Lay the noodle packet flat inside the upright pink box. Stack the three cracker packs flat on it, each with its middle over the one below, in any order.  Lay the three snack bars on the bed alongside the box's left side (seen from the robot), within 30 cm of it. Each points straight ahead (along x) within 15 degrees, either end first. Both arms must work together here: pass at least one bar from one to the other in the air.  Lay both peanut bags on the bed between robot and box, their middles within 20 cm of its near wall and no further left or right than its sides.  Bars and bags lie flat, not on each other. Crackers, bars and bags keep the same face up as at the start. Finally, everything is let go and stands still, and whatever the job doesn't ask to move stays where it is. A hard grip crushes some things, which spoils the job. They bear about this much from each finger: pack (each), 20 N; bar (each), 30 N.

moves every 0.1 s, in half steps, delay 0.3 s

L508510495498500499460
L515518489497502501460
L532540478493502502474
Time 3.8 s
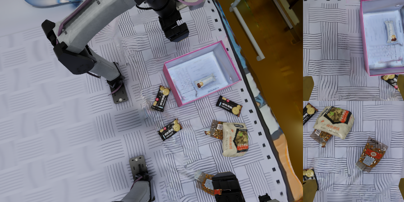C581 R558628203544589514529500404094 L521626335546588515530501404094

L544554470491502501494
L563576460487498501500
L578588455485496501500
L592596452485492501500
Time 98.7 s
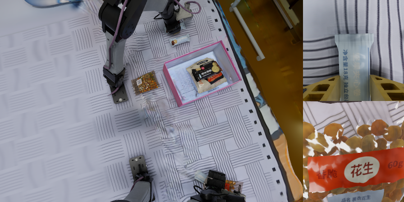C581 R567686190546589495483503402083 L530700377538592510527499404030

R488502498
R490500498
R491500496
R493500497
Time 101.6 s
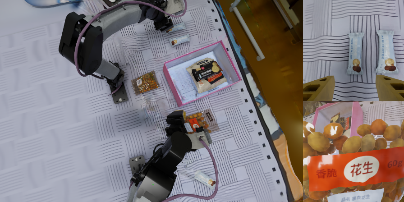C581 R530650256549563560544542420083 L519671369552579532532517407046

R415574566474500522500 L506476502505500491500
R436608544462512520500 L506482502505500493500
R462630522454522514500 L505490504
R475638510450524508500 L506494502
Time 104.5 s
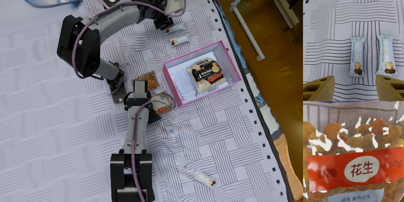C581 R501700274528596510539498408083 L519668369555577534533518407046

R500500500500500500512
R499500502500500500508
hold
hold
hold
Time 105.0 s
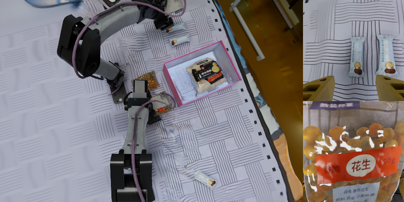C581 R501700275528595510539499408094 L519668369555577534533518407046

R498488499504500500500
R500472500511500500500
R500440500522500500500
R500412500532500500500
R506396490536502501500
R514398480536502501500
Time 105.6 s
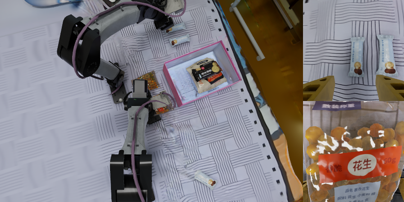C581 R500699275528595512539500408094 L519668369555577534533518407046

R538432446521506502495
R557464419507510503495
R581492392498516506490
R585506376492518510490
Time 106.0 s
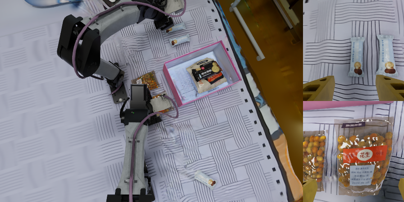C581 R501682275528591531539518410093 L519668369555577534533518407046

R583510369491522512490
R579510374493524512490
R572512380492526514490
R568512387494528515490
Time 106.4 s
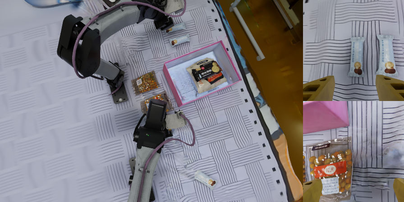C581 R516679258532591527525519405080 L520668369555577534533518407046

R563512393493530517490
R559512398495530519491
R557510402498530523495
R561506408500532523500
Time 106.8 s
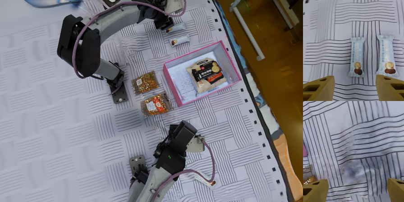C581 R530679240533593517504517401067 L520668369555577534533518407046

R569502411504532523500
R573500410506530524500
R576500405510528523500
R576500405513524522500
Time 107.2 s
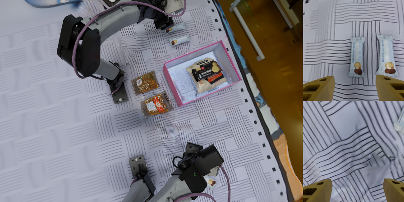C581 R543681219524597503474510404059 L520668369555577534533518407046

R567500415517518517500
R561500427516512513500
R544500446516506508500
R535500460517502507500
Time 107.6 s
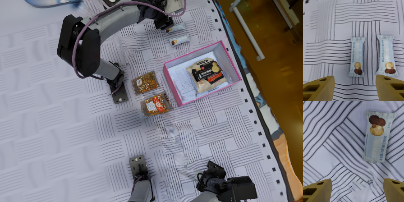C581 R558681202514599500452507412059 L520668369555577534533518407046

R526500472516500504500
R521500478514498503500
R510500491512498502500
R504498501510496502500
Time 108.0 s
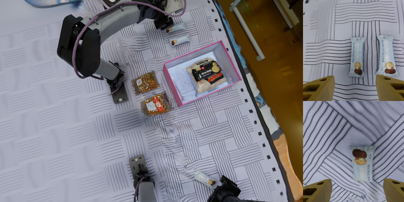C581 R567681190509600503445507417059 L520668369555577534533518407046

R498498506509496499500
R500498506509498499500
R500500506509498499500
R500500506509498499500
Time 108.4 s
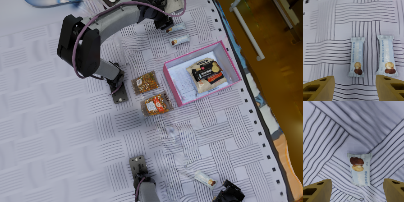C581 R569682188508600505445508417059 L520668369555577534533518407046

R500500504507498498500
hold
hold
hold
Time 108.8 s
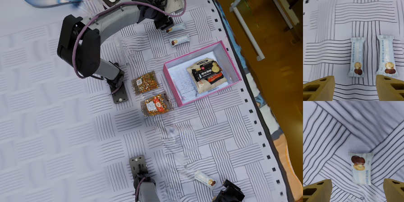C581 R569681188508599507445510417059 L520668369555577534533518407046

hold
hold
hold
R496512500496500500500
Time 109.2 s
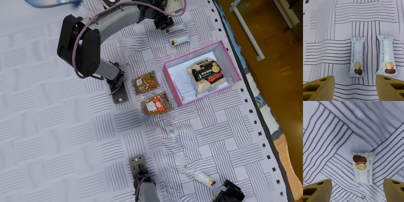C581 R569681189508599509446512417059 L520668369555577534533518407046

R490526503494500500500
R484550509490498503500
R481564510487498501500
R490562509486496503500
R500558504489498506500
R509554499492500510500
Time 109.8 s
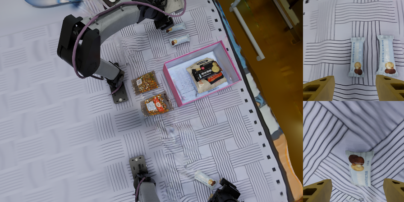C581 R566687189505600508446510416059 L520668369555577534533518407046

R505556498492502514500
R502546501495500513500
R504534500495500509500
R510516502495500502495
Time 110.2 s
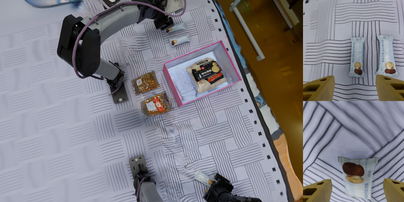C581 R565696190500600506447505415059 L520668369555577534533518407046

R513504501494500500495
R513498501494500498492
R510498502494500498492
R506500500494500500492
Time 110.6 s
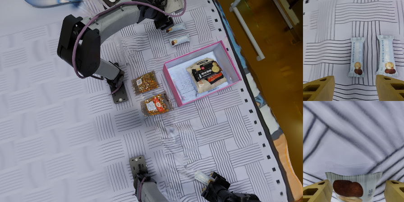C581 R564701190493600506447502415055 L520668369555577534533518407046

R506500502494500500492
R506500500496500500492
R503502499497500501492
R501502498497502501492
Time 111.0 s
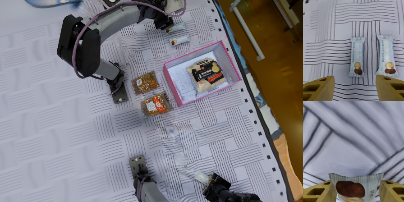C581 R565701190494600505447501415044 L520668369555577534533518407046

R498502499500500500492
R498500499500500500492
R497500501500500500492
R497500501500500500492
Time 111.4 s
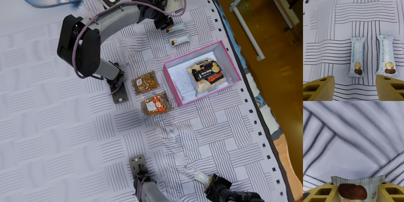C581 R566701190494600503447500415033 L520668369555577534533518407046

R497500501500500500495
R497500501500500500495
R497488501500500496506
R500476500501500492500
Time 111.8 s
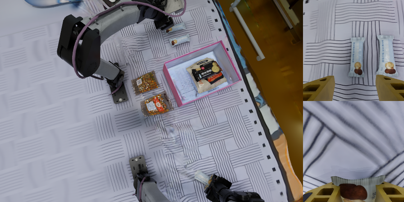C581 R566701190494600503447500415030 L520668369555577534533518407046

R500454500500500483500
R500430500499500474500
R502422501498500471500
R504428500499500474500
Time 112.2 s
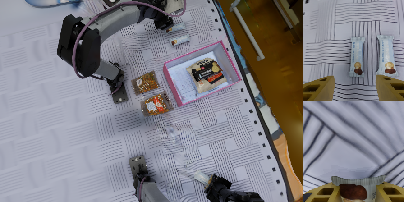C581 R565701190495600503447500415030 L520668369555577534533518407046

R500450500499500480500
R494468500500500489500
R491482501500500494500
R496488500
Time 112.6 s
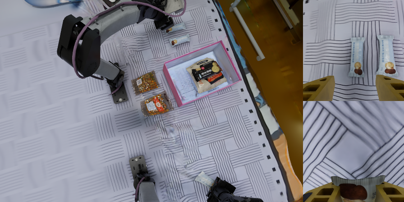C581 R567690190510599502447507415030 L520668369555577534533518407046

R496492500
R496492500
R496492500
R496492500
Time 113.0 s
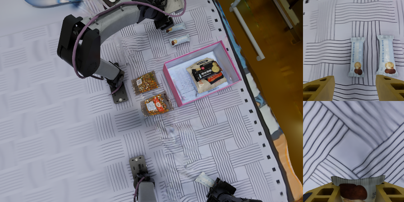C581 R566688190512599502448508415030 L520668369555577534533518407046

R497492501
R500494500
hold
hold
hold
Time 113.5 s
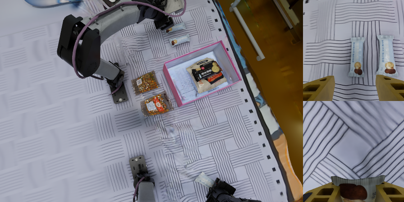C581 R566687190514599502448509415030 L520668369555577534533518407046

R499486502501504496500 L504498484503506499512
R499474502504510491500 L509496471503510497512
R499448519510520485500 L516492442507518494506
R499432536516528481500 L522488416510526491500
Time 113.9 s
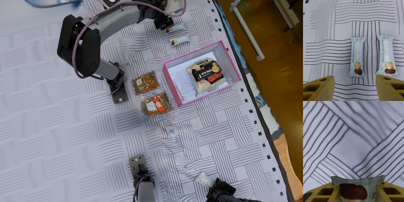C581 R566686190514599502448509415030 L520668369555577534533518407049

R498440583522524487500 L531484386515538484500
R496454621527518496500 L539478371519546479500
R494468648533514504500 L544476358520554476500
R496468653533516509500 L548472354519560473500
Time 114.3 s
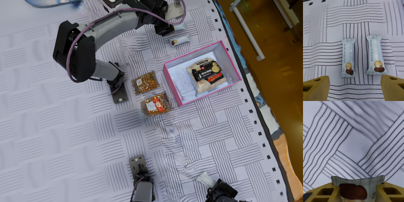C581 R565679193522598503441515420030 L521667361558575531525520405057

R499462652532520510500 L550472354516562474500
R499460652531520514500 L549474352515564473500
R498462643530522518500 L547476351511564476500
R495464635529522520500 L545476350509566478500
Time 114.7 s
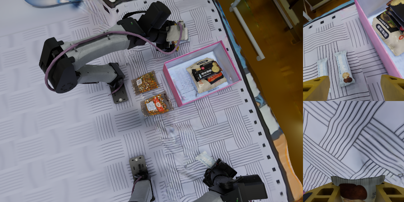C581 R563673215522596515440525424030 L528664338573566519500527404057

R492468619525522518500 L545472350506564479500
R493472607521522519500 L545472350504564480500
R496478588517520517500 L543474356502560484500
R499482575515518517500 L542468364501556486500
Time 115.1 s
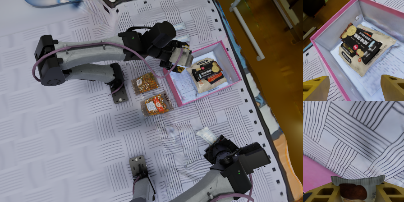C581 R562666238518595527434532432030 L535660313581558494469534411057

R501488554512514513500 L542458381501548481500
R501494541509510510500 L539454393499542480500
R503498527505506508500 L531462415498534482500
R504500519502504505500 L525466430499528487500
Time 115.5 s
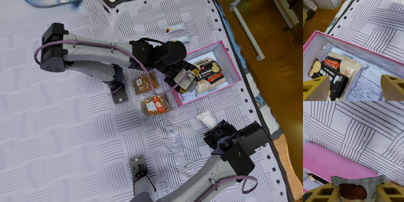C581 R561662252515593533427533440030 L540660290576557469443535425057

R506502513 L520470443499522487500
R506502511 L515472450498518489500
R506502511 L509476465498512489500
R506502511 L507480477497508490500
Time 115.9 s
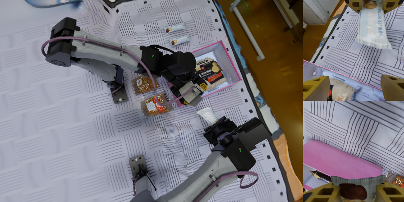C581 R561661254514593535424532443030 L544657279572555458434537435057

R505502510 L508480486497506490500
R503502508 L507482488497506490500
R502500505 L506482490497506490500
L504482489497506492500
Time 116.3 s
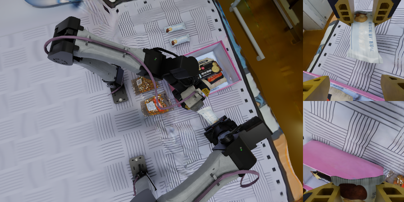C581 R561661255513593534424532444030 L545656274571554454431538439057

L504484491497504492500
L503488493
L502492494
L499496497
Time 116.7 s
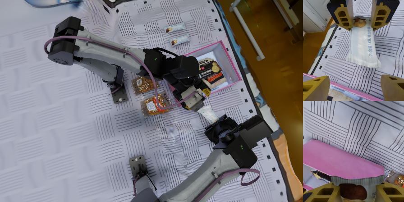C581 R561662256513593535424531444030 L546655273571552452431539439057

hold
hold
hold
L505510493500502504509
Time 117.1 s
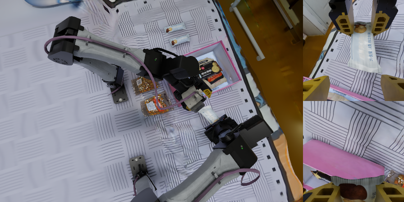C581 R561662256513593535424531444030 L546654273572550451431540440057

L512518485502504507509
L523526475502504511505
L529534470503506514500
L531536471503504514500
L532536474504502512500
L525532480503502510500
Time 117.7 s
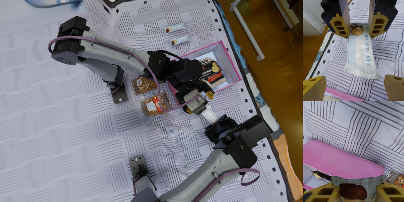C581 R561662256513593535424531444030 L548656270569552449428538442066

L523524485503500508500
L517514496502496505495
L511508500501496503495
L507508505501496503492
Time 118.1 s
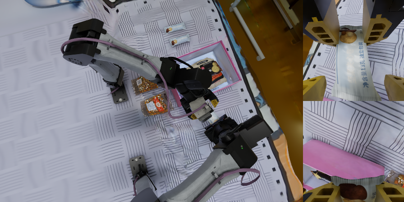C581 R561662256513593535424531444030 L552661264563557447423535446066

L506508507501494503492
L504510506501494503492
L503510508501494503492
L504510506501496503492
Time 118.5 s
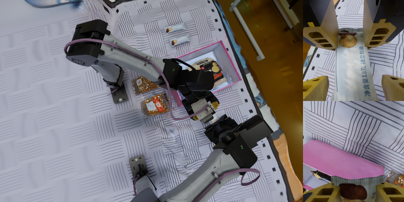C581 R561662256513593535424531444030 L554661263563557447423534446058

L502510505500496504492
L500508504501498503492
L499502502501498503492
L499500502500500500492
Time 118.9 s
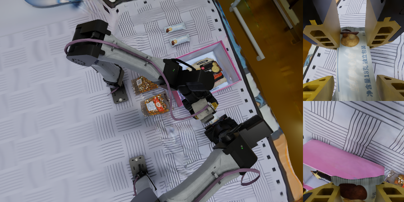C581 R561662256513593535424531444030 L554662264563557448424534445046

L497500501500500500492
L497500501500500500492
L498500499500502500492
L498500499500500500492
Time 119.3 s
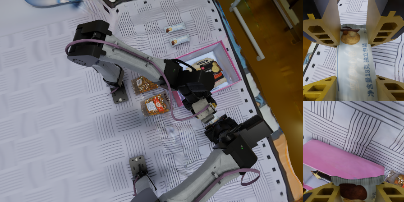C581 R561662256513593535424531444030 L554663264563558449424534445034

L498500499500500500492
L498500499500502500495
L497500501500500500495
L498500499500500500506
